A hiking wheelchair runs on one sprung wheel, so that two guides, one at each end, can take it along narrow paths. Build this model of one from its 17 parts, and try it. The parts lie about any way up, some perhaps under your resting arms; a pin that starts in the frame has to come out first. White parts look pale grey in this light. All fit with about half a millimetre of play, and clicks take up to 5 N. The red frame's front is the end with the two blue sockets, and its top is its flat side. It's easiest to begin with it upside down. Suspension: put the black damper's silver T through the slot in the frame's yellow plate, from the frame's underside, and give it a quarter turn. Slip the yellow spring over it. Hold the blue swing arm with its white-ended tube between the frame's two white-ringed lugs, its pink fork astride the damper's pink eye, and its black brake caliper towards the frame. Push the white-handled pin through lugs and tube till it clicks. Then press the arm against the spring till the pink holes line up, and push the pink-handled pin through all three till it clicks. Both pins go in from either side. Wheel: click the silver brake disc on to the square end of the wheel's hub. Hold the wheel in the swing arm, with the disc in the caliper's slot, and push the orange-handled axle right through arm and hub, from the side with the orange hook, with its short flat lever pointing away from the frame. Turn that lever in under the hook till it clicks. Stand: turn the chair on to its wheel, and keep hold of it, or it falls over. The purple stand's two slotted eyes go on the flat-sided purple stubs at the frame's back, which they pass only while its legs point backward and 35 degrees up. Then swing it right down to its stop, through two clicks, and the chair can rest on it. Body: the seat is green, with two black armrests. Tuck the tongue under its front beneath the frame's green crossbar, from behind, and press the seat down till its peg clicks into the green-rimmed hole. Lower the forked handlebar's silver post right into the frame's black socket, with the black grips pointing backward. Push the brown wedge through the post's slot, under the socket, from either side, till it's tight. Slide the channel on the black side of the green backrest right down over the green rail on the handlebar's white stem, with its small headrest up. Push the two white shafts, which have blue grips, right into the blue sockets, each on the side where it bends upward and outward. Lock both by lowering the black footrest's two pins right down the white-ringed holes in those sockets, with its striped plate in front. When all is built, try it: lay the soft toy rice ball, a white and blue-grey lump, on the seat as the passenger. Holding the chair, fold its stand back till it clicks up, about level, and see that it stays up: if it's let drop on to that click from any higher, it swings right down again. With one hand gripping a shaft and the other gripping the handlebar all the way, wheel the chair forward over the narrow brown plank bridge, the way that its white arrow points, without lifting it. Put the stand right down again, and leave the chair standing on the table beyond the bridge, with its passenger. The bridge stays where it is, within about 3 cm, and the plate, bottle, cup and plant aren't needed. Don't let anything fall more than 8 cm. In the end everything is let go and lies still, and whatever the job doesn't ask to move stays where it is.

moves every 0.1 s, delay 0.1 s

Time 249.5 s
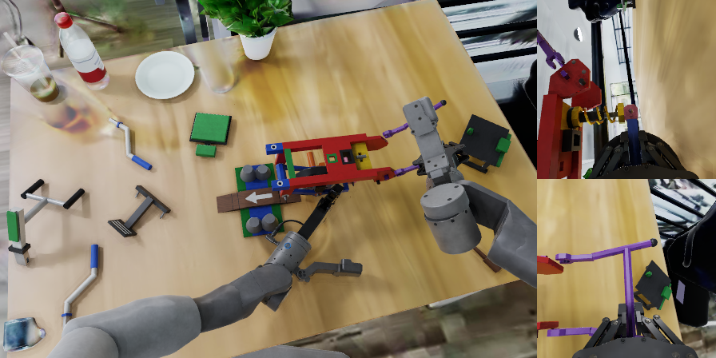C564 R580672350528558576583445512010e621610250 L541706345560502580496600501012e442661262

R496502500
R495503499
R496503499
hold
hold
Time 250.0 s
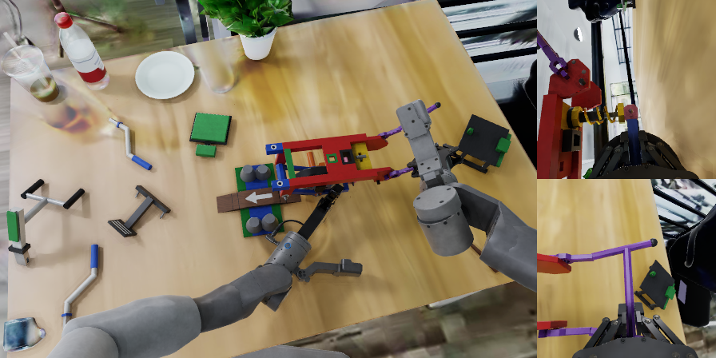C564 R578673350528559576583445512010e620611251 L541706345560502580496600501012e442661262

hold
hold
hold
hold
hold
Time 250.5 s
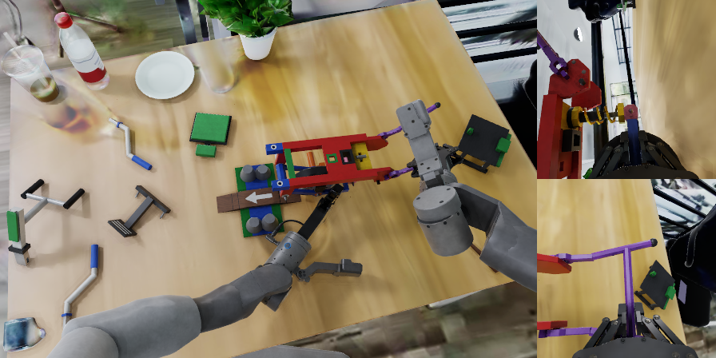C564 R578673350528559576583445512010e620611251 L541706345560502580496600501012e442661262

hold
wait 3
R499501499500501499491
hold
R498501500
hold
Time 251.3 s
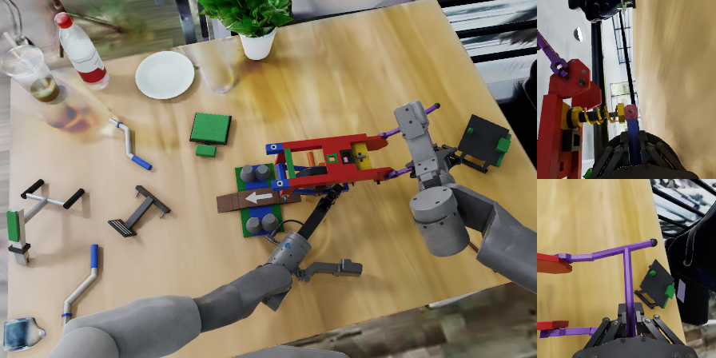C564 R578673350529558576582444511010e620612252 L541706345560502580496600501012e442661262

hold
R498501500
R496502499
R495503499
R495503499
R497502499
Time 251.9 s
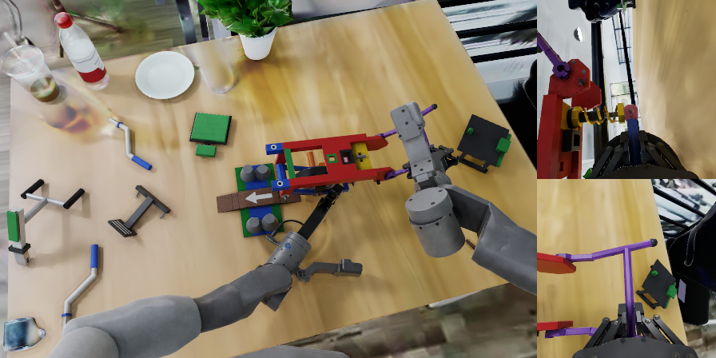C564 R576674349529558576582444511010e619612253 L541706345560502580496600501012e442661262

hold
hold
hold
hold
hold
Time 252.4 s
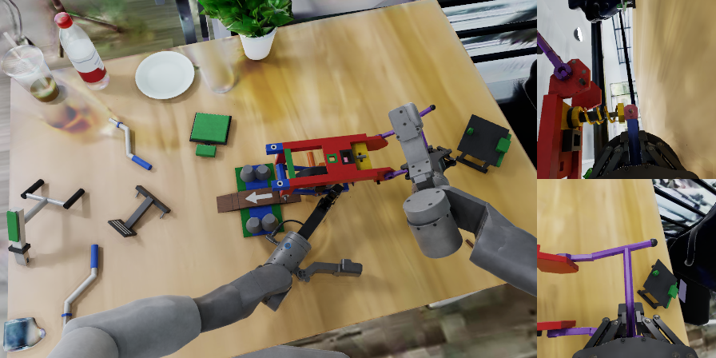C564 R576674349529558576582444511010e619612253 L541706345560502580496600501012e442661262

hold
hold
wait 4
R499501500
R498502500
R497503500
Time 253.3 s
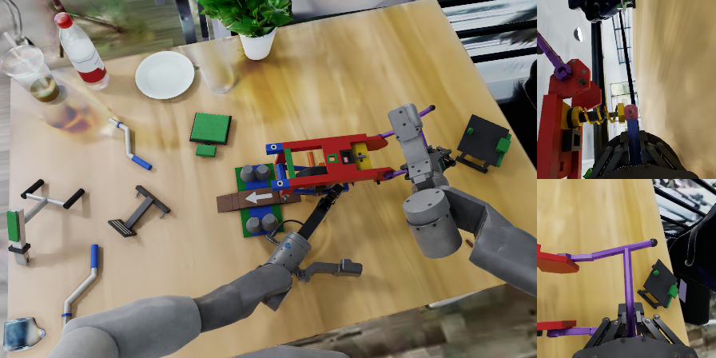C564 R576675349529558576582444511010e619613253 L541706345560502580496600501012e442661262

R497502500
R498501500
hold
hold
hold
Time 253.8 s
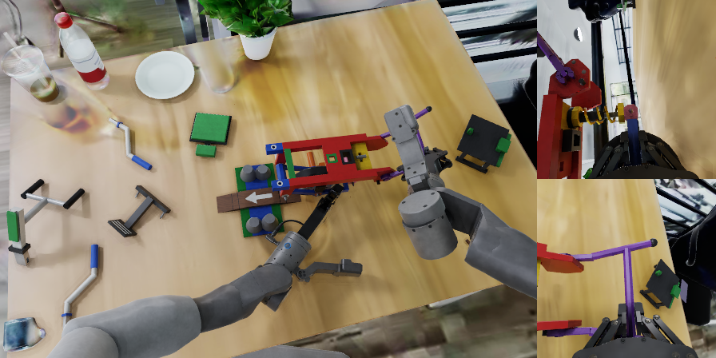C564 R575675349529558576582444511010e618613254 L541706345560502580496600501012e442661262

hold
hold
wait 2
R502503500499500506491
R504507500498500511491
R507510501497500517491
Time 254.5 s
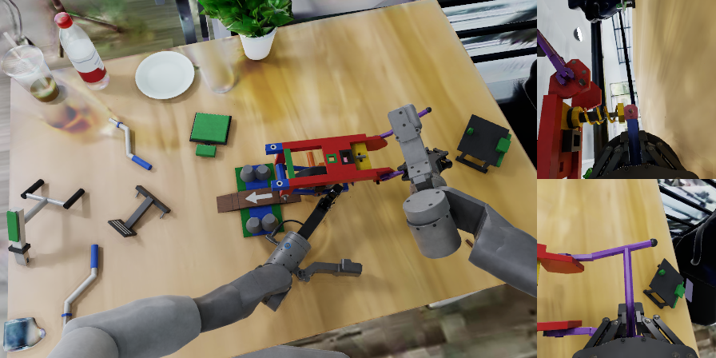C564 R575676349526561575585449512010e619613252 L541706345560502580496600501012e442661262

R508513501496500521491
R507514500496500522491
R506515500496500522491
R505516500496500522491
R504516500496500522491
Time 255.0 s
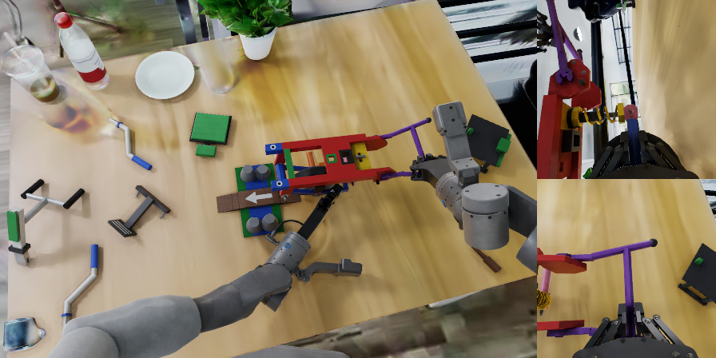C564 R577684350499570572598487514010e625611242 L541706345560502580496600501012e442661262

R502517499496500522491e504508486
R501517499496500522491e502510489
R499517498495501523491
R498516498495501522491
R496516499496500522491
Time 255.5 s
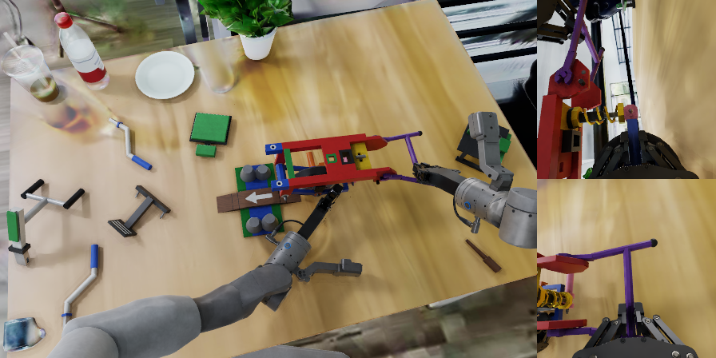C564 R577692349470567567595529513010e626614237 L541706345560502580496600501012e442661262

R494516499496500522491
R493516499496500522491
R492515499496500522491
R491514498496500522491
R490513498496500522491
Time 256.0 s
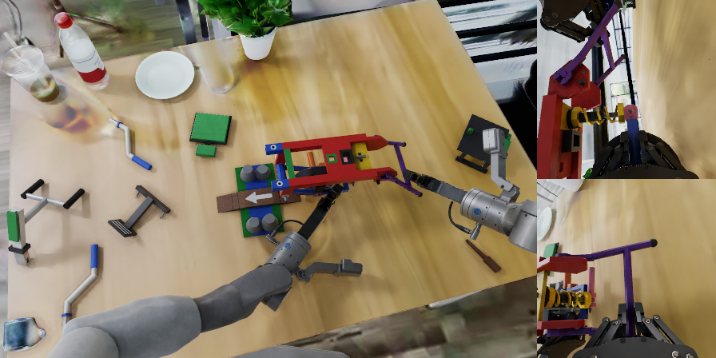C564 R573699349444552564574566511010e623621240 L541706345560502580496600501012e442661262

R490512498496500520491e484525506
R490510499497500517491e484525506
R493507499498501513491
R495505499498500509491
R497502499499500505491
